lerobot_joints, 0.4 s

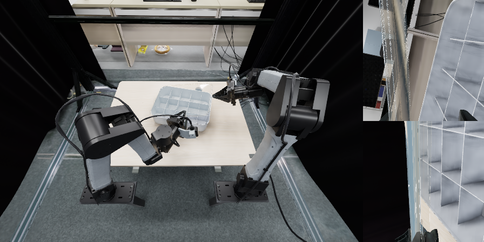R joints -11 111 82 -57 -67 5, 392 -191 174, 21 90 -38, -11 -37 -92, 2. L joints -55 113 28 82 -26 73, 306 -42 127, 87 -49 -4, -17 -22 -96, 39. Camera -83 -15 647, 57 -2 -82, -1 -100 1
{"right_j1.pos": -11.3, "right_j2.pos": 111.3, "right_j3.pos": 82.4, "right_j4.pos": -57.5, "right_j5.pos": -67.5, "right_j6.pos": 5.1, "right_grip.pos": 2, "left_j1.pos": -55.3, "left_j2.pos": 112.8, "left_j3.pos": 28.2, "left_j4.pos": 82.2, "left_j5.pos": -26.1, "left_j6.pos": 72.8, "left_grip.pos": 40}

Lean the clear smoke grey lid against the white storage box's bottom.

{"right_j1.pos": -11.3, "right_j2.pos": 111.3, "right_j3.pos": 82.4, "right_j4.pos": -57.5, "right_j5.pos": -67.5, "right_j6.pos": 5.1, "right_grip.pos": 0, "left_j1.pos": -53.3, "left_j2.pos": 114.2, "left_j3.pos": 31.5, "left_j4.pos": 81.7, "left_j5.pos": -24.6, "left_j6.pos": 73.8, "left_grip.pos": 39}
